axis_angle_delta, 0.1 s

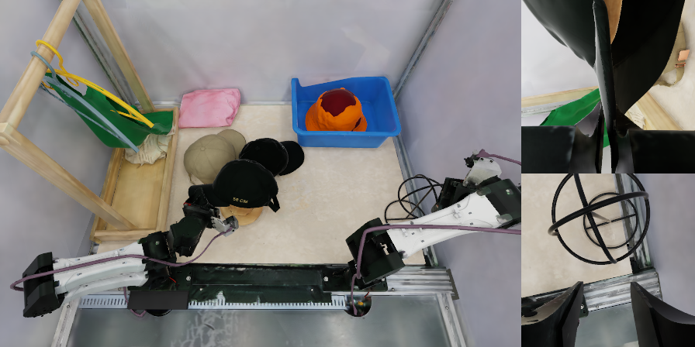R 130 -506 273, 60 -13 -79, -23 -97 -1, 50. L 225 167 184, 93 -29 -23, -23 2 -97, 2. Camera -166 -38 983, 50 2 -87, 1 -100 -2

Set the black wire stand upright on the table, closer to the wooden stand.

right position: 0.0 -0.2 -0.1; rotation: 0.23 0.43 -0.87 0.4; gripper: 5.0
left position: -0.5 0.5 -1.2; rotation: -0.78 -0.13 0.61 3.3; gripper: 0.0
